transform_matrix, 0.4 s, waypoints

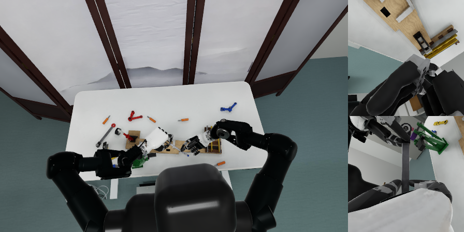R 321 -42 152, -38 92 -14, 46 5 -89, 11, tips -18 143 184, -14 175 188, -25 143 149, -46 148 144, -68 151 138. L 353 12 172, -13 -62 -77, 73 -59 36, 15, tips 45 122 189, 45 179 195, 49 130 149, 69 135 140, 89 138 130. Camera -7 12 1143, 47 -3 -88, -7 -100 0
right matrix: 0.807 0.455 -0.376 0.321 0.396 0.054 0.917 -0.042 0.438 -0.889 -0.136 0.152; gripper: 0.011; thumb: -0.018 0.143 0.184; index: -0.014 0.175 0.188; middle: -0.025 0.143 0.149; ring: -0.046 0.148 0.144; little: -0.068 0.151 0.138
left matrix: 0.675 0.726 -0.128 0.353 0.514 -0.588 -0.624 0.012 -0.528 0.356 -0.771 0.172; gripper: 0.015; thumb: 0.045 0.122 0.189; index: 0.045 0.179 0.195; middle: 0.049 0.130 0.149; ring: 0.069 0.135 0.140; little: 0.089 0.138 0.130

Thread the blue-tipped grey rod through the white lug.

right matrix: 0.806 0.456 -0.376 0.320 0.397 0.054 0.916 -0.040 0.438 -0.888 -0.137 0.153; gripper: 0.027; thumb: -0.018 0.142 0.184; index: -0.014 0.178 0.189
left matrix: 0.675 0.727 -0.129 0.352 0.515 -0.589 -0.623 0.012 -0.529 0.354 -0.771 0.171; gripper: 0.000
